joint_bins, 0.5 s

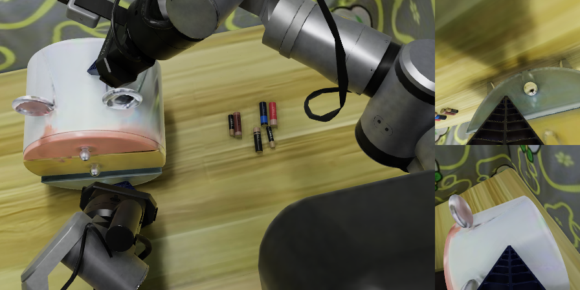R joints -90 -16 56 -46 -94 55 -111, 520 171 255, 21 70 -69, 89 -42 -16, 0. L joints -15 44 -37 -119 12 65 -119, 390 173 60, 54 -9 -84, 40 90 17, 0. Camera 80 82 988, 35 -9 -93, -24 -97 0

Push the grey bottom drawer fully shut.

124 126 128 125 128 132 133 0 130 124 134 125 124 130 133 0
